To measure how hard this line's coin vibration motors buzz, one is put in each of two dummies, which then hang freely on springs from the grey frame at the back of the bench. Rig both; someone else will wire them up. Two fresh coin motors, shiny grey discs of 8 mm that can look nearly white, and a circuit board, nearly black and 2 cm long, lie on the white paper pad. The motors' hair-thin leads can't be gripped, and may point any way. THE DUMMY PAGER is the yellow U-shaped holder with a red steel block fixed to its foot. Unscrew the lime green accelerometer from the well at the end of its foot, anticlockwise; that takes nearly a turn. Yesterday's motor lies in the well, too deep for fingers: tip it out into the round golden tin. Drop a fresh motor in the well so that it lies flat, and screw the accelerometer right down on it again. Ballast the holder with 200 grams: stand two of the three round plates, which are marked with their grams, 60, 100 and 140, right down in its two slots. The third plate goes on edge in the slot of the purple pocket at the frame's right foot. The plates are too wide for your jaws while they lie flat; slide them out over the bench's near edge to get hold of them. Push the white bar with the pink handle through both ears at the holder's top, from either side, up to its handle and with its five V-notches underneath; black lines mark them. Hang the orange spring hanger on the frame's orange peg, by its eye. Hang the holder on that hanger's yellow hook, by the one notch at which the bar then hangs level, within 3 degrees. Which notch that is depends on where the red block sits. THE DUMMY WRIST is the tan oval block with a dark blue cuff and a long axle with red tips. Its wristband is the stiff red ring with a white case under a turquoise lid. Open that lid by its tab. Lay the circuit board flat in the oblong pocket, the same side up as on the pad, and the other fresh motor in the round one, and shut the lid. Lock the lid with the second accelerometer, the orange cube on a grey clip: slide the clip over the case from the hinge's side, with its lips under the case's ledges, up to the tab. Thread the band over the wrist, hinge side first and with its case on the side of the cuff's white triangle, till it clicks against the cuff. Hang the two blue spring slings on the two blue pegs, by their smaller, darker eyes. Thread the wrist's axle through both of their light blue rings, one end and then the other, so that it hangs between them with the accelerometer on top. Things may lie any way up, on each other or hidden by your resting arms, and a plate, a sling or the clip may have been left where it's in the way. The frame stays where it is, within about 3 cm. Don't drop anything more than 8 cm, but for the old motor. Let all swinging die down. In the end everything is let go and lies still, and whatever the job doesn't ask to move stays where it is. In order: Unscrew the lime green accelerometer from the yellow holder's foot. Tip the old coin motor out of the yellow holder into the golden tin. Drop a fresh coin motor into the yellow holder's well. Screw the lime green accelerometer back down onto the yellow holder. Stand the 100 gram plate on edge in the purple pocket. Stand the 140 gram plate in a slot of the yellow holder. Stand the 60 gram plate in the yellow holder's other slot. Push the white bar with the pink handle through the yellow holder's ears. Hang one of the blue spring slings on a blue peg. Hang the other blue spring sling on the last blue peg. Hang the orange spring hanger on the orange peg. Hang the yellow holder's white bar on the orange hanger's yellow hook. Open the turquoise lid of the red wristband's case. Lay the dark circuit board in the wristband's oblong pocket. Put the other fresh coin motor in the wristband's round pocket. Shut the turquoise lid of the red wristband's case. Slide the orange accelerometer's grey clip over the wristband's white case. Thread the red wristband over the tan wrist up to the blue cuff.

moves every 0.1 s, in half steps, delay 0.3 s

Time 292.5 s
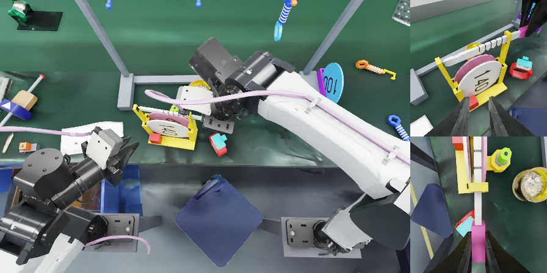C572 R501635303471595508518497598012 L458631288556544570578501437020

R501500499499498499490
hold
R501500499499496501490
R504500498
R504500498
R503500497
R503500497
R503500497
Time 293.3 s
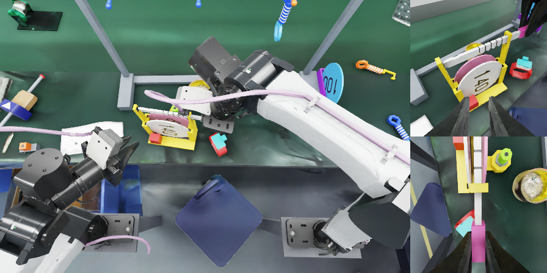C572 R501635303471595508516497599012 L458631288556544570578501437020

hold
hold
hold
hold
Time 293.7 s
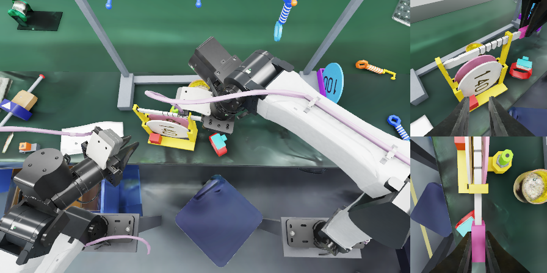C572 R501635303470595507515498599012 L458631288556544570578501437020

hold
hold
hold
hold
